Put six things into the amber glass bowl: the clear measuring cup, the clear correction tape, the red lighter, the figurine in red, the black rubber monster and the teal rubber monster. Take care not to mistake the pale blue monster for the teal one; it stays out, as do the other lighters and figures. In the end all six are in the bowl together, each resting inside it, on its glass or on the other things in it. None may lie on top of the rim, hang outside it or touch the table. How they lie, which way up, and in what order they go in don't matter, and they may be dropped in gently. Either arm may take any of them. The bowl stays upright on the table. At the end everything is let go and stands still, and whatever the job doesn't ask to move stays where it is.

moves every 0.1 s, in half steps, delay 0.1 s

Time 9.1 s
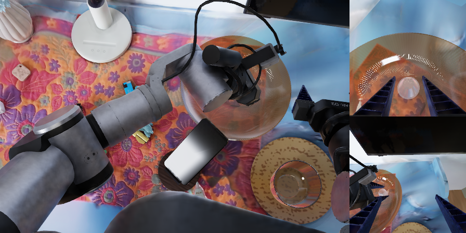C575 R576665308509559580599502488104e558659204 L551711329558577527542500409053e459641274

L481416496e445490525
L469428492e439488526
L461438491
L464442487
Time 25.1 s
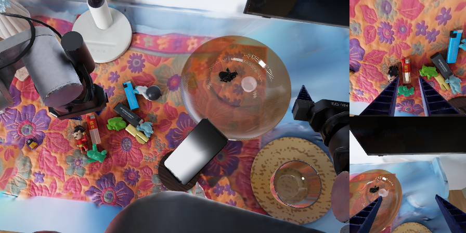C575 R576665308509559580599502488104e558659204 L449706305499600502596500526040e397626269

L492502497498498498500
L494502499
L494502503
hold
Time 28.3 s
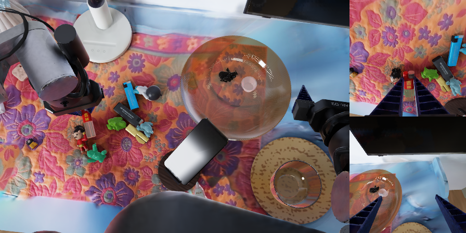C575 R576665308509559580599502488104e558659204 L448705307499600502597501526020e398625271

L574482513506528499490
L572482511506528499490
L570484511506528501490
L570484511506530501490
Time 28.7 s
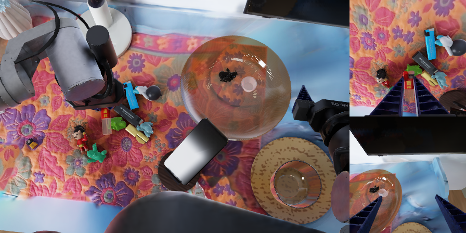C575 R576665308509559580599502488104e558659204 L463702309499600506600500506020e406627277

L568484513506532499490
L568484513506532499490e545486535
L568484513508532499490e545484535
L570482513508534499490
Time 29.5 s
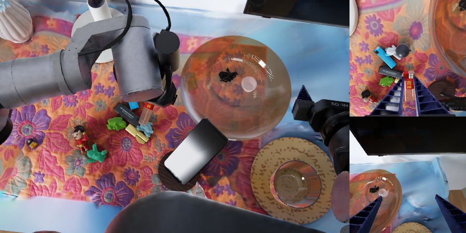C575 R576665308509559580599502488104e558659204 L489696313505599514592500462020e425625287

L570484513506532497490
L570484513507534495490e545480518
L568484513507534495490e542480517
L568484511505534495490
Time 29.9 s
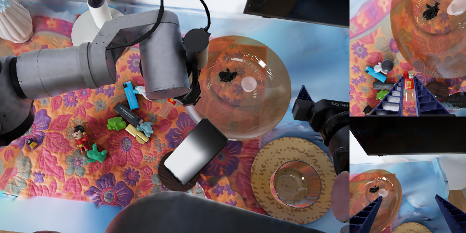C575 R576665308509559580599502488104e558659204 L504693315512598516578500438020e435623291

L570484511503532496490
L570484513505530495490
L570492513505530495490
L570500511503530496490
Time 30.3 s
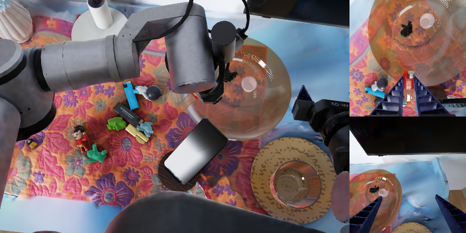C575 R576665308509559580599502488104e558659204 L517690317519597516564500423020e444621292

L566518512503528496490
L562530512503528496490
L548546510503526496490
L539554509501524496490
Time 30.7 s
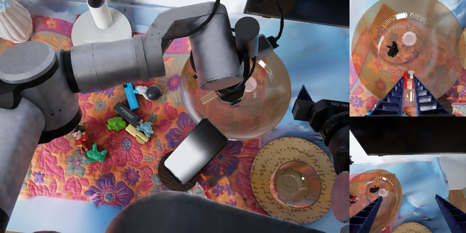C575 R576665308509559580599502488104e558659204 L530694319525596513545500411020e454621291

L525564505502518498490
L519566504500512498490
L512556502
L511546505
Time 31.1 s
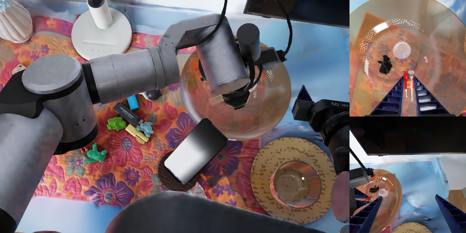C575 R576665308509559580599502488104e558659204 L537707320529595510534500406020e460625287

L504526503500498500526
L500510502500498500526
L500502502500500500521
hold
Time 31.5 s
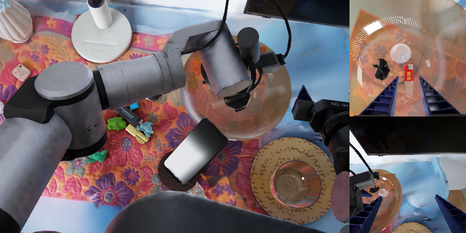C575 R576665308509559580599502488104e558659204 L537711320529595510534500406042e463626286

hold
hold
hold
L496462499
L490428497
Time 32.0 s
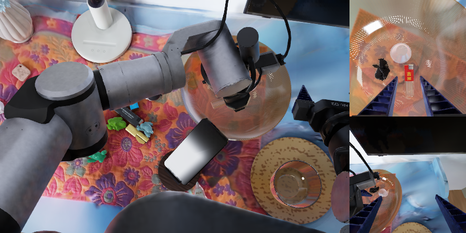C575 R576665308509559580599502488104e558659204 L536709320528595510534500406044e461625287

L479418497
L468428488
L460438487
L462444485
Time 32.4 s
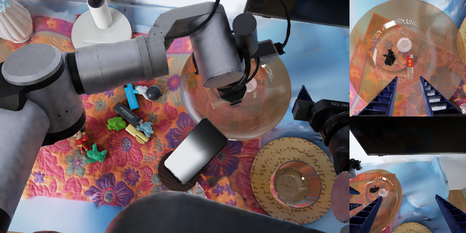C575 R576665308509559580599502488104e558659204 L532695319529595511534500406044e454621291

L477468491
L493490495
L498502496
L496502499
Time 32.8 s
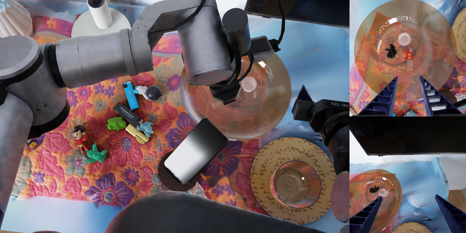C575 R576665308509559580599502488104e558659204 L528689317529595511534500406044e448619293

L496502501
L496502501
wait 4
L471504498500488500500
L445508497500478502500
L432512491500474502500
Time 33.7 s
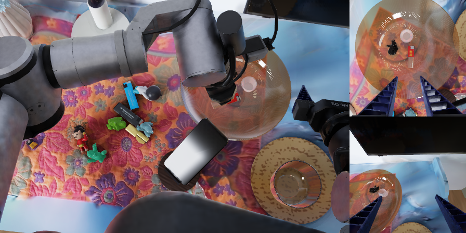C575 R576665308509559580599502488104e558659204 L522690318527595513542500409044e443620292

L438510486500472500500
L437510482498472502500
L439510480498472502500
L439510482500470500505
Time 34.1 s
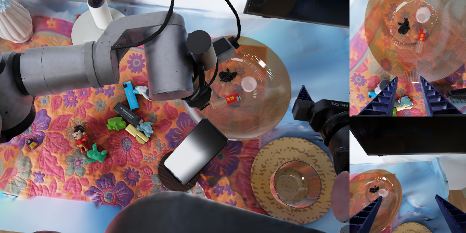C575 R576665308509559580599502488104e558659204 L510692315523596517559500419044e433622291

L437510480498468500505
L439510478498468502500
L439510480498466502500e458522473
L439510478498466500500e456522471
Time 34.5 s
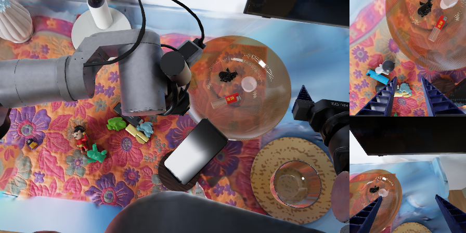C575 R576665308509559580599502488104e558659204 L495695311516596522579501439048e422624287

L437510478498464500500
L437510480498466500500
L439510480498466500500
L437510480498464500505
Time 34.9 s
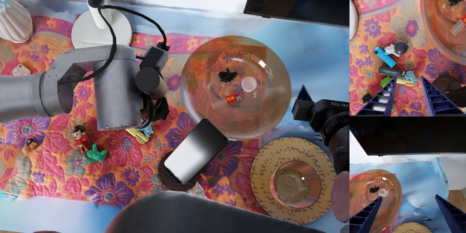C575 R576665308509559580599502488104e558659204 L483697308511597524591500459048e414627282

L439510480498466500505
L437512480498466500500
L437512480498466500500
L437512478498466500500
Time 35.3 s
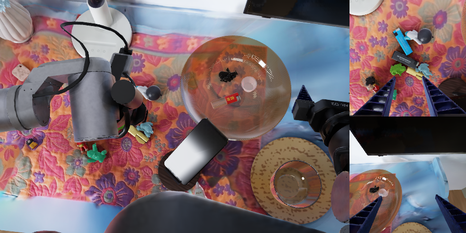C575 R576665308509559580599502488104e558659204 L470699304504597524599500484053e405627276

L439512478498468500500
L440514475496470501500
L441514477498470498500
L466508486500482498500
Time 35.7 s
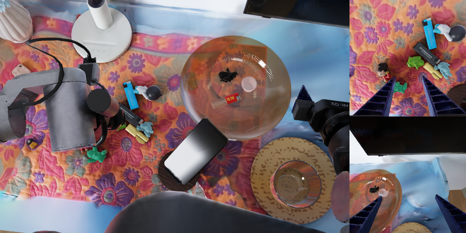C575 R576665308509559580599502488104e558659204 L455702299497598522599500511053e396625269

L472508485500486500505
L470508486500484498505e478484485
L466510484498484498500e476482483
L483506490498492500500
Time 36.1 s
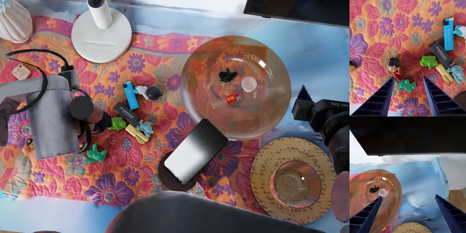C575 R576665308509559580599502488104e558659204 L448704297495598521597500522057e391623265

L487506492500494500500
L485506490
L485506490500496498500
L489504493
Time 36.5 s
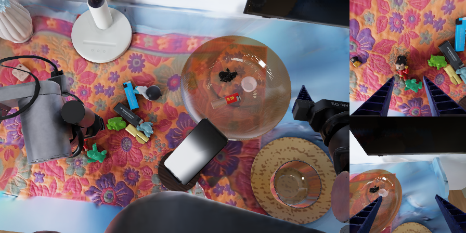C575 R576665308509559580599502488104e558659204 L445705295494598520597500526057e389622263

L491504495500496500500
L493502495
L495502495
L493502495500498498500
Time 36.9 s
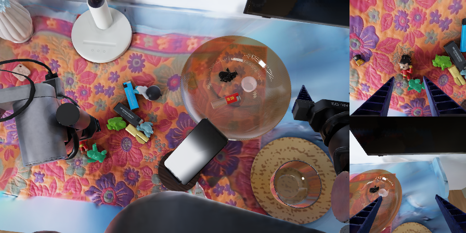C575 R576665308509559580599502488104e558659204 L443706294493598520596501528057e388621262

L496502497
L498502496
hold
hold
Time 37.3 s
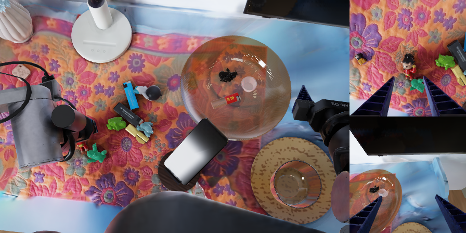C575 R576665308509559580599502488104e558659204 L442706293494598520596500529057e387620260

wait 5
L498522502500498500500
L497546504
L494552501
L496548501
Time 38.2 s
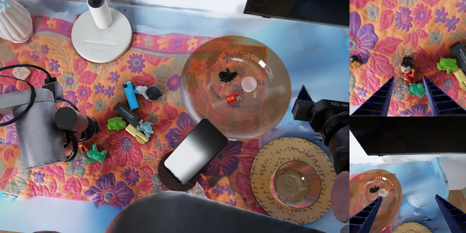C575 R576665308509559580599502488104e558659204 L442713294494598520596500529057e388623259

L498538502
L498530500
L498516500500500500460
L498506498500500500460
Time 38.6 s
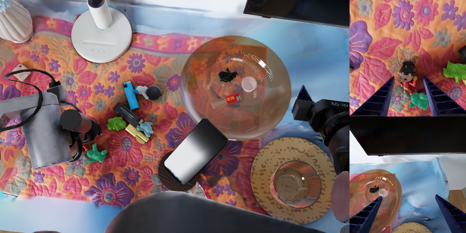C575 R576665308509559580599502488104e558659204 L442718294494598520596500530044e389626259

L498502498500500500460
L500500500500500502471
L500500500498500502471
L500500500498500500471
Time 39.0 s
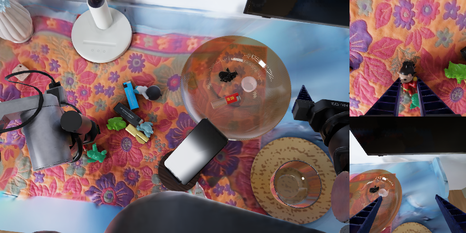C575 R576665308509559580599502488104e558659204 L442719294494598520595500530030e389626258

L496478502
L497456504
L499434508
L499422510e487468506
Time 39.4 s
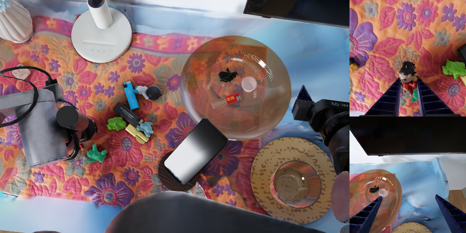C575 R576665308509559580599502488104e558659204 L441713294494598519595500530030e388623259

L501450510e492484501
L502484502
hold
hold
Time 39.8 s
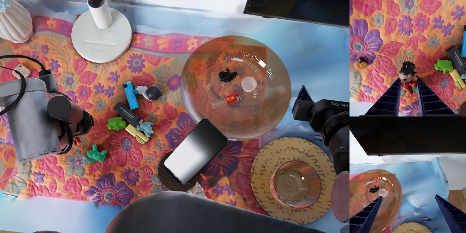C575 R576665308509559580599502488104e558659204 L441705296494598520595500530030e386620260

hold
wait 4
L528494511502512500490
L553488521502522500490
L566484530504526499490
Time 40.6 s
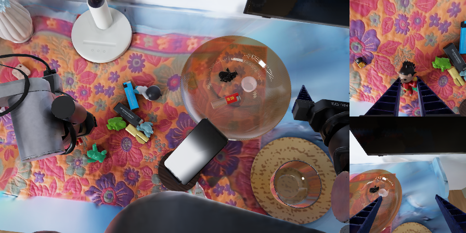C575 R576665308509559580599502488104e558659204 L444704296495598520597500524030e388621262

L562486528504526501490
L564486528504528501490
L564486528504528499490
L564484528504530499490
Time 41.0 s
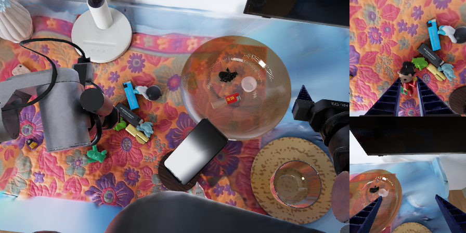C575 R576665308509559580599502488104e558659204 L459701302500597524600500502030e398626270

L562486526504532501490
L564486528506532499490
L564486526506532499490
L564486528504532499490
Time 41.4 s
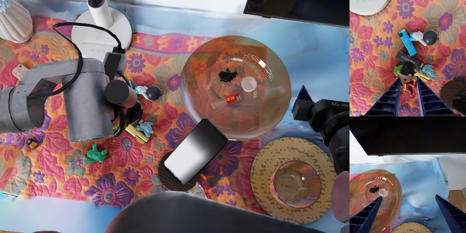C575 R576665308509559580599502488104e558659204 L472698307506596526598500478030e406627277

L564486528504534498490
L564484528504534498490
L564484526504532498490
L566484528506532497490
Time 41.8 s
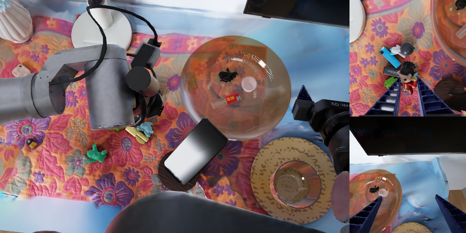C575 R576665308509559580599502488104e558659204 L486695312513596526589500454030e414626282

L564486528504534498490
L566486528504534498490
L564484530504532498490
L564486526504532498490
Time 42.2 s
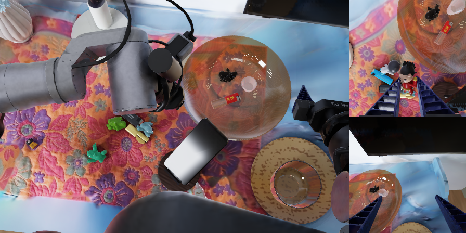C575 R576665308509559580599502488104e558659204 L499692316521595523574500433030e423625287

L564486528504530498490
L564496528504530498490
L564502530503528496490
L558520527502528498490
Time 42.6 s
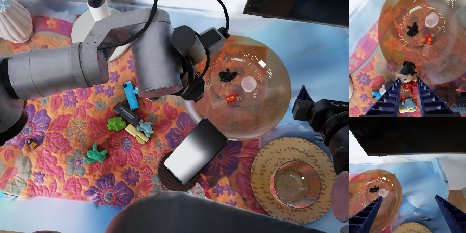C575 R576665308509559580599502488104e558659204 L512691321528594520557500418030e433624290

L556532525502528498490
L543548521502524498490
L535556518502522498490
L524562513500518498490
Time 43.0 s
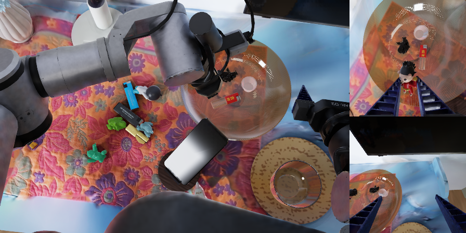C575 R576665308509559580599502488104e558659204 L521698325533593515541500409030e441625290

L518562512500512498490
L511554511
L507546507
L505524505500498500525e517516488
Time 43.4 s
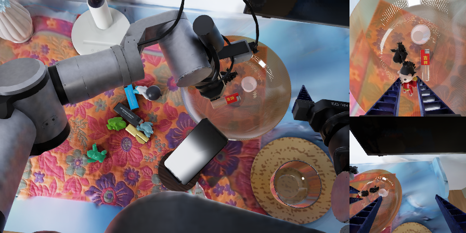C575 R576665308509559580599502488104e558659204 L526710326536593513534500406030e447629288

L498510502500498502525e505512491
L498502500500498500521
hold
hold
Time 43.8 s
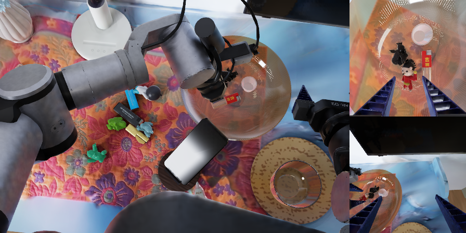C575 R576665308509559580599502488104e558659204 L526712326535593513534500406053e449630287

hold
hold
L494464499
L489428495
L484418488
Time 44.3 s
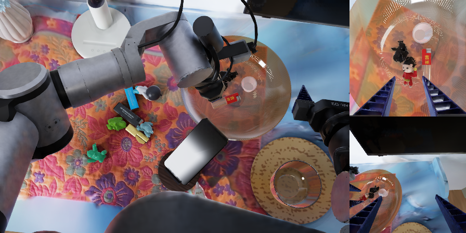C575 R576665308509559580599502488104e558659204 L524707326535593513535500406053e446629287

L477426481
L467438476
L466444474
L480468482
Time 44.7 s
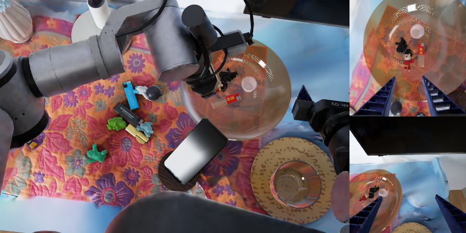C575 R576665308509559580599502488104e558659204 L518692323535593514535500406053e437624290

L495490493
hold
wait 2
L476506483498506502500
L452510470499512504500
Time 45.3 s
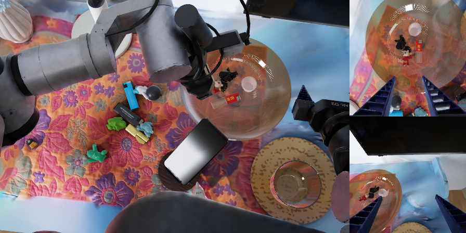C575 R576665308509559580599502488104e558659204 L516691321535593513533500406053e432624290

L441514463499516506500
L443512461497516506500
L443514461497516506500
L441514463499518506500
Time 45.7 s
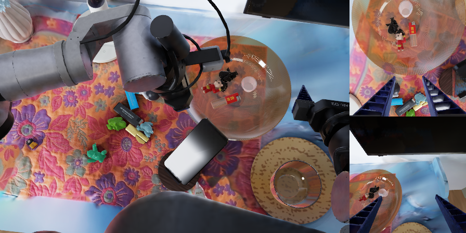C575 R576665308509559580599502488104e558659204 L504693314532594508523500403053e422623288

L443514463499518506500
L443512463499518506500
L445512463499520506500
L443512463499520508500
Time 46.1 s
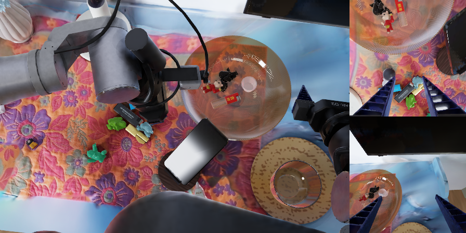C575 R576665308509559580599502488104e558659204 L491696307528596503510500400053e413621285

L445512463499518508500
L443512461499518506500e458498475
L443514461499520506505e458498473
L441514463501520506505
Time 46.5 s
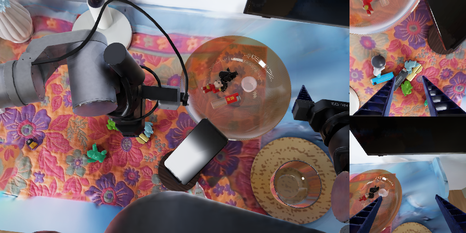C575 R576665308509559580599502488104e558659204 L479698299523597499496500400055e405619281

L443512465501518506500
L443514463501518508500
L445516463501518506500
L445516461501518506500
